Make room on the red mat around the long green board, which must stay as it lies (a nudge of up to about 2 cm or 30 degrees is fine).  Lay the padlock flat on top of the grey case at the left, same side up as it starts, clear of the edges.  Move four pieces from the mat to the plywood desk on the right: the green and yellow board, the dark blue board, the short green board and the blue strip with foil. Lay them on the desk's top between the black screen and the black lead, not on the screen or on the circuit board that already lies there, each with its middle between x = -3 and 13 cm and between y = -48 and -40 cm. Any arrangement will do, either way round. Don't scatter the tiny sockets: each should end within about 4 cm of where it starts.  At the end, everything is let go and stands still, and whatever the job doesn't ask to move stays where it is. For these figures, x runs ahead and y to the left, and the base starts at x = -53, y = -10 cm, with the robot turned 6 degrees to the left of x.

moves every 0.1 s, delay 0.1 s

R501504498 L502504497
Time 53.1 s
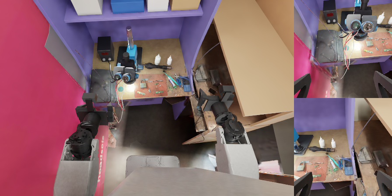C567 R575650325497537593600504501089e570639167 L452647307497560580600505500089e457633156 E500566

R505507497499501500500 L503512493
R509517492497503500500 L507522487497500500500
R511526487496504500500 L510532480495500499500
R514532484496505500500e506493486 L511539476494499499500
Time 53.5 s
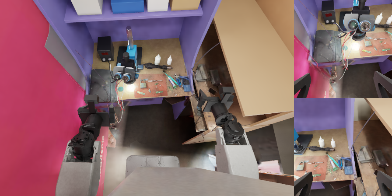C567 R576652324498537593600504500089e570639165 L455650305498560580600504499089e458632154 E500566

R514533483495505500500e508493486 L511539475495499499500
R514532484495504499500 L511538475495500500500
R510521490497502499500 L506526482496500500500e497490487
R511521490497503500500 L506526483496499500500
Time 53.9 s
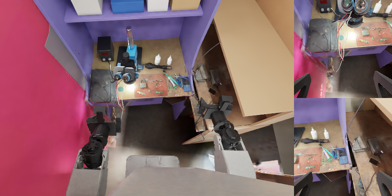C567 R580664318504542591600504494089e571636161 L459663298499564577600503499089e460627147 E500566

R514525488497504500500 L509530481496500500500
R517532485496505500500e504496492 L513535478496500499500
R512525488496504500500e507496494 L507530480495500500500
R512524489496503499500 L507529480496499500500e497491490
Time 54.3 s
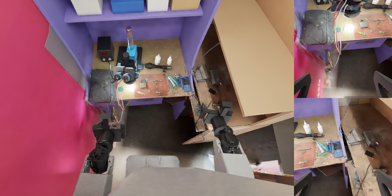C567 R584673314508546589599504488089e571635158 L463672292499566575600502499089e461624144 E500566

R516526489496504499500 L509530480496500500500
R517529488496505500500 L512533477496501499500
R514524489497504500500 L507528480495500500500
R514524490497503500500e506499498 L507528480496500500500
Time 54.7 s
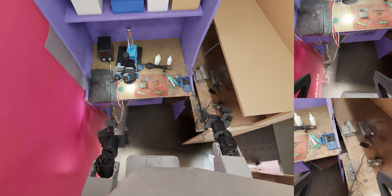C567 R589682310512549586599503484089e572634157 L466682286499569573600502500089e461622141 E500566

R516528489496504501500e507500500 L511531479496500499500
R520532488496505500500 L512534477496499499500
R514521492497503499500 L507527480496499500500e495495495
R515521493497503500500 L507523482496500500500e491496496
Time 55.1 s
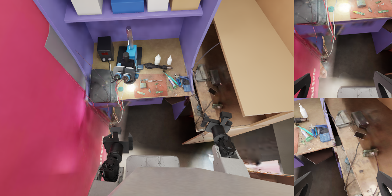C567 R594693306516553583598503479089e572634157 L470692280500571570600500500089e462620139 E500566

R518526492496504500500 L506524483497501500500
R522532490496505500500 L507527481497500500500
R523533490495505500500 L507530479496499500500
R522530494496505501500e507505509 L508526480496500500500
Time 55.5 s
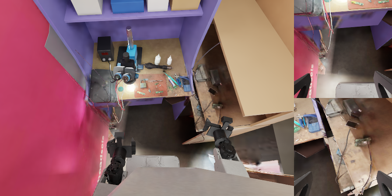C567 R600703301520558579597502474089e573634157 L473699276501573568600500499089e460619138 E500566

R520525497497505501500e507505509 L508522483497500500500e494498499
R520526496497504500500 L505519485497500500500e491499499
R521525496497504499500 L504517487
R518520497498504500500 L501514489
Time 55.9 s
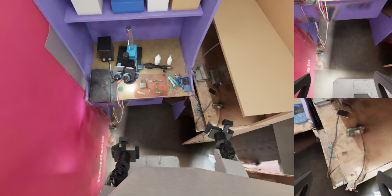C567 R606714298524562575595502469089e574636160 L477706271501575566600499499089e460619138 E500566

R514515499498503500500 L501510491
R513513499 L500508493498500501500
R511512499499502500500 L500507494e490500501
R511509499 L499506494e488500501
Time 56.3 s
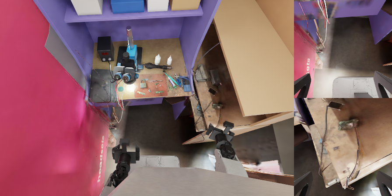C567 R611721297526563573594501466089e575637163 L477709269501575566600499500089e460619138 E500566

R508506500499502500500 L499505494
R507505501 L498504496
R508506501499502500500 L498504497
R508506501 L499503497
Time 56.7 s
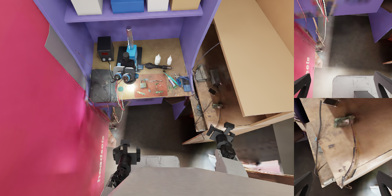C567 R613724296527564572593500464089e575638164 L478709268502576565600499498089e457619138 E500566

R506504501e505501503 L499503497e488500501
R506503501 L498503496e486500502
R508503500499501500500 L497503497
R505503501 L498503497
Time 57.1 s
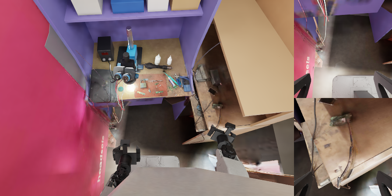C567 R615726295528565571593500463089e576638164 L477709268501576565600499499089e455619138 E500566

R502501502 L499503497
R502500503 L499503497
R502500501 L499503498
R502500501 L499502498
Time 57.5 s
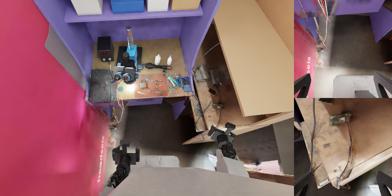C567 R615726296528565571593500463089e576638165 L477710268501576565600500499089e454619138 E500566

R502500501
R502500501
R502500501
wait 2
B500501506
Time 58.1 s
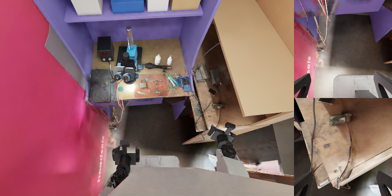C567 R615726296528565571593500463089e577638165 L477710267501576565600500499089e454619138 E500566

B501503512
B501505516
B501506519
B501507519
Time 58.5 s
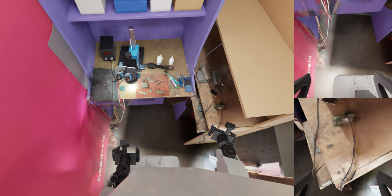C568 R611731289528565571593500463089e572644158 L472715260501576565600500499089e449624131 E500566

B502507519
B502507519
B502507519
B502507519
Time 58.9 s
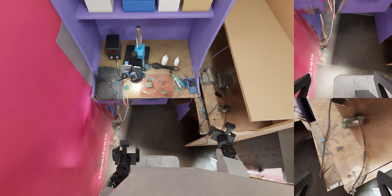C568 R611727290528565571593500463089e574639158 L473711260500576565600500500089e451620130 E500566

B503507519
B503507519
B503507519
B503507519
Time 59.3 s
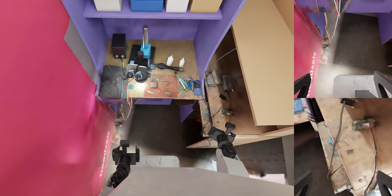C568 R616722291528565571593500463089e578635160 L478707262500576565600500499089e455615133 E500566

B503507518
B503507518
B503507519
B502507519
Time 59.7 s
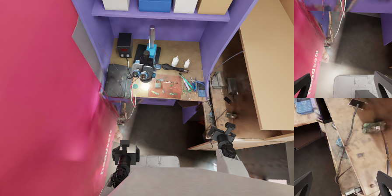C568 R609729296528565571593500463089e571642165 L471713267500576565600500499089e448622137 E500566

B502507519
B502507519
B503508519
B503508519
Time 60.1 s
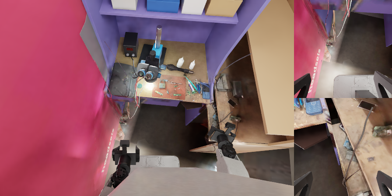C568 R608724297529565570593500462089e568637167 L469709269501576565600500499089e445617140 E500566

B503508519
B503507519
B502507519
B502507519
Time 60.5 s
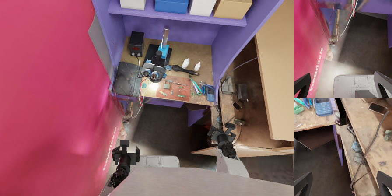C567 R614723291528565571593500463089e575636160 L475708262500576565600500499089e453616133 E500566

B502507518
B502507518
B502507519
B502507519
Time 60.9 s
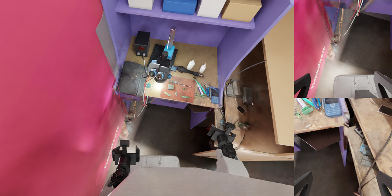C568 R610728292528565571593500463089e572641161 L471712263500576565600500499089e449621133 E500566

B502507519
B502507519
B502507519
B502507519
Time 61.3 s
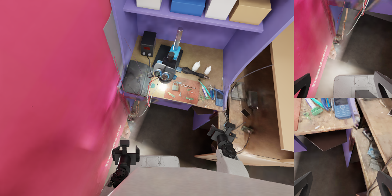C568 R614727293528565570593500462089e574639162 L475711265501576565600500499089e451620136 E500566

B502507519
B502507519
B502507518
B502507519
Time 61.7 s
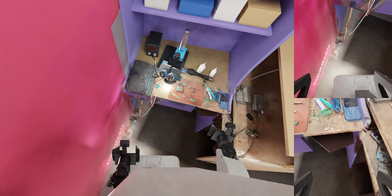C567 R612724294527565571593500464089e576637163 L474708263499576565600500501089e453617134 E500566

B501507519
B501507519
B501507519
B501508519
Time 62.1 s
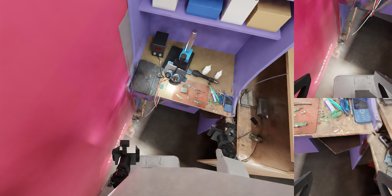C568 R612727294528565571593500464089e574640162 L474712264500576565600500500089e452620134 E500566

B501508518
B501508518
B501508519
B500508519
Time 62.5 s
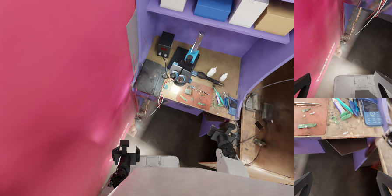C568 R613725295527565571593500464089e576638163 L474709264499576565600500501089e454618134 E500566

B500508519
B500508519
B501507519
B501507519
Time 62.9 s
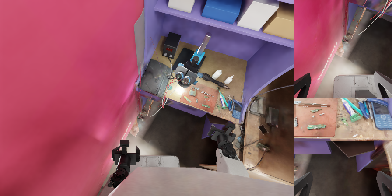C567 R613725294529565570593500462089e573638164 L474710266501576565600500498089e450618137 E500566

B501507519
B500508519
B500508519
B500508518
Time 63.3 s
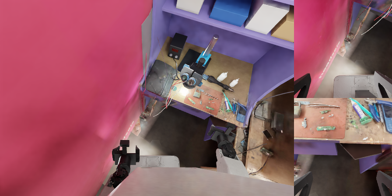C568 R609725294527565571593500464089e572638162 L471710263500576565600500500089e449618134 E500566

B501508519
B501508519
B501508519
B501508519
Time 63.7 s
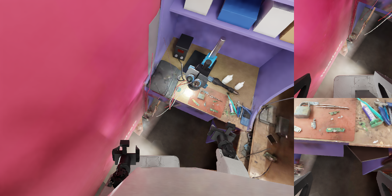C568 R613725295528565571593500463089e574638164 L475709267501576565600500499089e452618137 E500566

B500508519
B500508519
B500507519
B500507519
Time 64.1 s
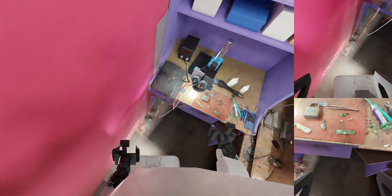C568 R612728292528565571593500463089e572640161 L473712263501576565600500499089e450621134 E500566

B501507519
B501508519
B501508519
B501508519
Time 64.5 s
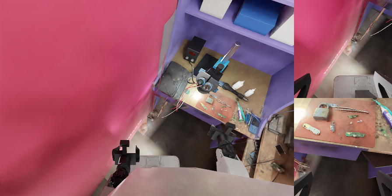C567 R615726296527565571593500464089e578639164 L477711265499576565600500501089e456619135 E500566

B500508519
B500508519
B500508519
B501508519
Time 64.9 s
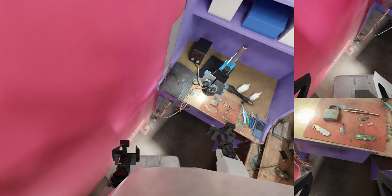C567 R614724296528565571593500463089e574637165 L475709268501576565600500499089e452617139 E500566

B501508519
B501508519
B501508519
B500506513
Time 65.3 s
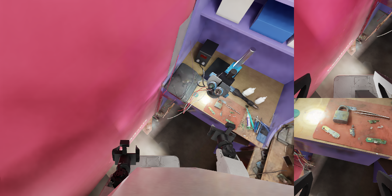C567 R615726295529565570592500461089e574638165 L476710269501576565600500498089e451619140 E500566

B500504507
hold
hold
hold
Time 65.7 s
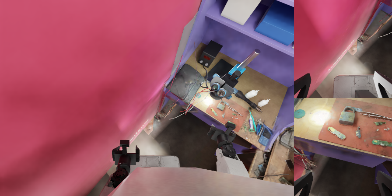C567 R612724295529565570593500462089e572637164 L473709267501576565600500498089e449617138 E500566

hold
R501501504500502500500
R502503507500503500500
R504506518500507500500
R506508526499510501500
R504511534499513502500
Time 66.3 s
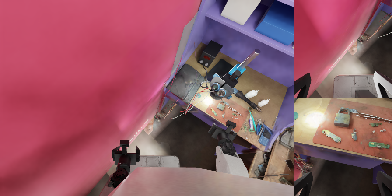C567 R615726298534565567590498456089e571639169 L473709267501576565600500498089e449617138 E500566

R504511539500514502500
R502508532500511501500e493511537
R501509530500510501500e498509536
R503511528500509501500
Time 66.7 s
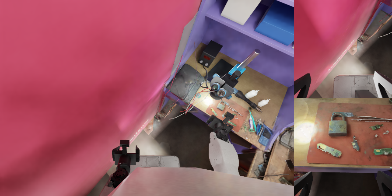C567 R616730310544567560581500441089e565645185 L473709267501576565600500498089e449617138 E500566

R507511520499508501500
R505507519500507501500
R503505518500506500500
R499507516500505501500e503503521
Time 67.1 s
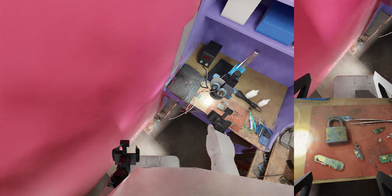C567 R620734317550568554574499433089e565647195 L473709267501576565600500498089e449617138 E500566

R498505511500504501500e507502513
R501503509500503500500
R505503507500503499500
R506504507500503499500
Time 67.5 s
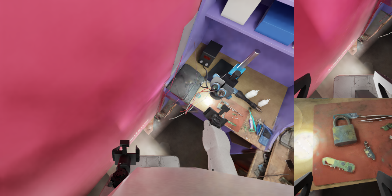C567 R618737321551569551570500429089e565647201 L473709267501576565600500498089e449617138 E500566

R503502509500503500500
R502501507e508500507
R502501505e509500505
R503502504500501499500
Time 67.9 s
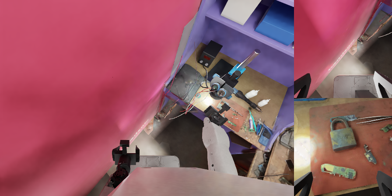C567 R619737324553569549568501426089e565648205 L473709267501576565600500498089e449617138 E500566

R505502501
R502500502
R501498502
hold
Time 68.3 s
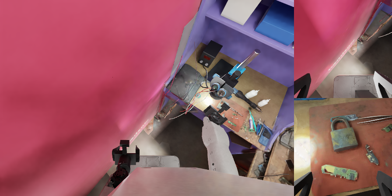C567 R619738324554569548567500426089e566648206 L473709267501576565600500498089e449617138 E500566

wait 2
R504501503500500500491
R507502506500500500491
R514502512500499499482
R520502517500499499485
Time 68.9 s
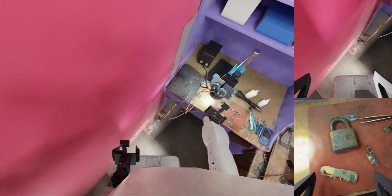C567 R620739325554569548567500426078e567648208 L473709267501576565600500498089e449617138 E500566

R522502520500499499491
R522501520
R518501518
R516503514500499499500
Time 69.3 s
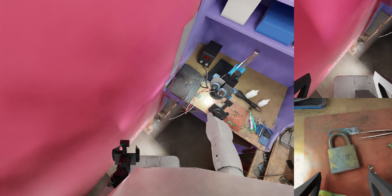C567 R628741332554569548568499426065e572647216 L473709267501576565600500498089e449617138 E500566

R512506510
R509508507
R506507505
R504505505
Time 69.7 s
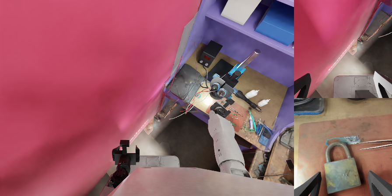C567 R632743335554569548568498427065e574647221 L473709267501576565600500498089e449617138 E500566

R503502503
R502500502
R501500501501500500491
R501500501500500500491
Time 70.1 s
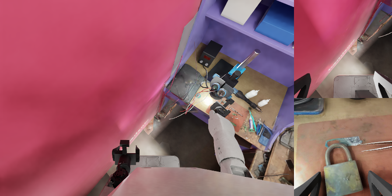C567 R633744335554569549568498427064e575647223 L473709267501576565600500498089e449617138 E500566

R501500500500500500482
R501499501500500499482
R501499501500500499482
R500500501500500500482
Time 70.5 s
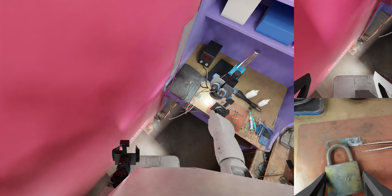C567 R632744336554568549568499427050e575647223 L473709267501576565600500498089e449617138 E500566

R500500501500500500491
R500500501500500500491
R498496498500499500491
R496492496
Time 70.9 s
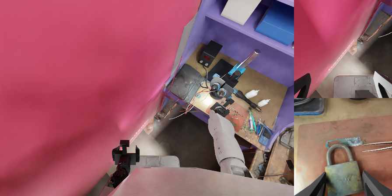C567 R632744336554568549568499427050e575647222 L473709267501576565600500498089e449617138 E500566

R491489492
R487489487
R484493483
R482496483
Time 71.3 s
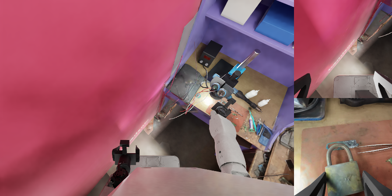C567 R632739333554568549568498427050e574647217 L473709267501576565600500498089e449617138 E500566

R483498486
R489497492
R493497494
R494495496
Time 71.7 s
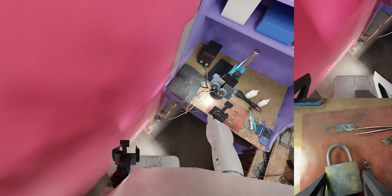C567 R626740327554569548568498427050e571648210 L473709267501576565600500498089e449617138 E500566

R494494497
R492496496
R492497496
R493497496e503500492
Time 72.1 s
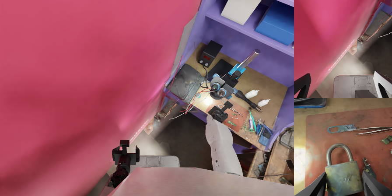C567 R624738327554568549568499427050e570648208 L473709267501576565600500498089e449617138 E500566

R494498494e504500492
R497498498
R502497500
R504497500
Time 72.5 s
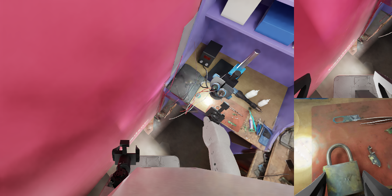C567 R619739325553570549569499427050e569648206 L473709267501576565600500498089e449617138 E500566

R503497500
R503497502
R503497502
R503497501
R502497501
R503497501
R503497501
R503497501
R502498501
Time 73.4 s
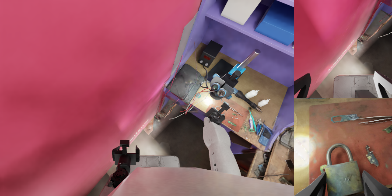C567 R620739324553569549569499427050e569648205 L473709267501576565600500498089e449617138 E500566

R502498501
hold
hold
R498499496
R496498492500498500490
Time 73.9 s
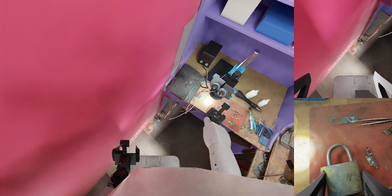C567 R620738324553569549569499427050e570648204 L473709267501576565600500498089e449617138 E500566

R490496483500494500490
R485498471499492500490
R480499463498488500490
R475498463498486500490
